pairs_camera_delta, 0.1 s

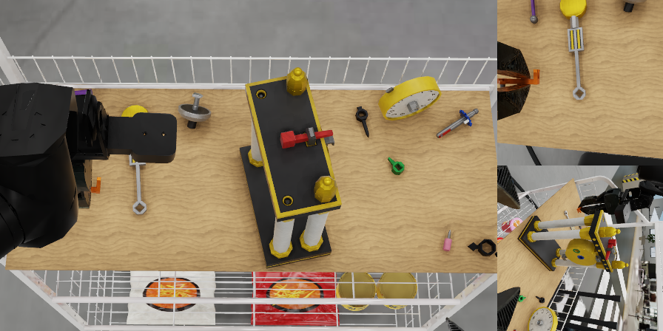R 230 125 853, -71 -44 54, 65 -71 28, 90. L -213 29 1019, -5 31 95, 2 95 -31, 5. Camera 1025, 0 -35 -94

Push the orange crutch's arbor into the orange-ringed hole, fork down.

R: position x=+0 y=+0 z=+0 grip=-5 | L: position x=+0 y=-1 z=-1 rotation rx=+0.1 ry=+0.0 rz=+0.0 grip=-4
